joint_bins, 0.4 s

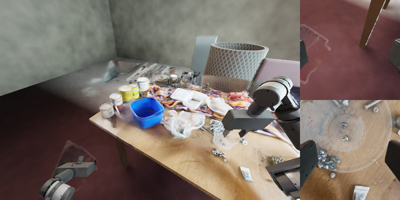R joints 160 -77 56 81 42 -123 -143, 549 -395 104, 21 -1 -98, -3 -100 1, 70. L joints -78 -91 105 -101 20 45 -23, 562 401 -169, 72 1 -69, 2 -100 1, 86. Torso joints 445. Base. Camera 143 2 574, 83 1 -55, 1 -100 -1

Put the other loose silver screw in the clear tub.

129 125 134 129 123 122 127 208 128 128 128 128 128 128 128 255 128 128 128 128
